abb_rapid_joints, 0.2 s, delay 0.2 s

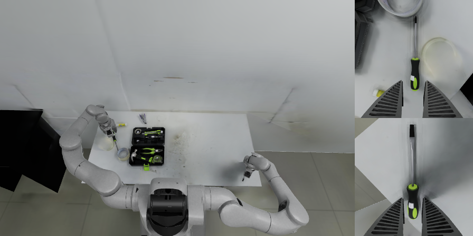R joints -123 -71 33 -112 -66 35 51, 357 -539 24, 33 -26 -91, 48 87 -7, 39. L joints -18 63 109 -69 37 -46 -45, 566 463 74, 19 10 -98, -44 90 0, 45. Camera -181 -31 1353, 57 0 -82, 1 -100 1
T_ROB_R: MoveAbsJ [-123.4,-70.8,32.8,-112.1,-65.6,35.0,51.2], vmax, fine, tool0;
T_ROB_R: g_MoveTo 39.1;
T_ROB_L: MoveAbsJ [-18.4,62.9,108.8,-68.8,36.7,-46.2,-44.7], vmax, fine, tool0;
T_ROB_L: g_MoveTo 45.1;

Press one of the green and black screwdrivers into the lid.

T_ROB_R: MoveAbsJ [-122.9,-70.5,32.7,-112.0,-66.0,35.3,51.1], vmax, fine, tool0;
T_ROB_R: g_MoveTo 39.9;
T_ROB_L: g_MoveTo 45.9;
